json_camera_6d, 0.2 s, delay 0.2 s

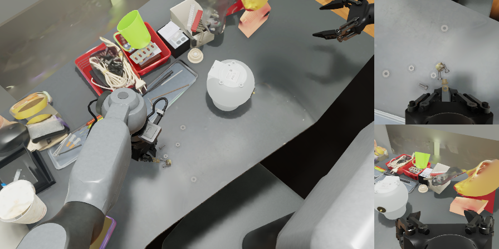R 352 -277 920, -76 -5 65, 33 -89 32, 89. L -100 96 990, 16 43 89, -45 83 -33, 16. Camera 973, 0 -37 -93
{"right": {"position": [0.352, -0.277, 0.920], "rotation": [-0.557, -0.456, -0.694, 0.329, -0.889, 0.320], "gripper": 0.089}, "left": {"position": [-0.100, 0.096, 0.990], "rotation": [0.878, 0.352, -0.326, -0.453, 0.830, -0.326], "gripper": 0.016}}

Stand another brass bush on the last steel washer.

{"right": {"position": [0.352, -0.277, 0.920], "rotation": [-0.557, -0.456, -0.694, 0.329, -0.889, 0.320], "gripper": 0.089}, "left": {"position": [-0.100, 0.098, 0.992], "rotation": [0.876, 0.353, -0.329, -0.456, 0.827, -0.328], "gripper": 0.015}}
